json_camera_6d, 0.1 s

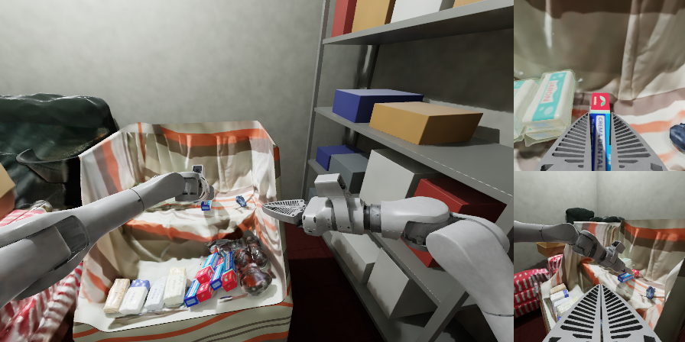R 27 102 564, -85 2 53, 48 -40 78, 0. L -224 105 932, -7 18 98, 100 -5 8, 33. Base. Camera 566, 0 -89 -46
{"right": {"position": [0.027, 0.102, 0.564], "rotation": [-0.230, -0.915, -0.331, 0.480, -0.402, 0.780], "gripper": 0.000}, "left": {"position": [-0.224, 0.105, 0.932], "rotation": [-0.062, -0.982, 0.176, 0.996, -0.049, 0.077], "gripper": 0.033}, "base": [0.000, 0.000, 0.000]}

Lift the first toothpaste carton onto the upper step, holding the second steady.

{"right": {"position": [0.027, 0.102, 0.564], "rotation": [-0.230, -0.915, -0.330, 0.480, -0.402, 0.780], "gripper": 0.000}, "left": {"position": [-0.224, 0.107, 0.933], "rotation": [-0.061, -0.982, 0.177, 0.996, -0.049, 0.076], "gripper": 0.028}, "base": [0.000, 0.000, 0.000]}
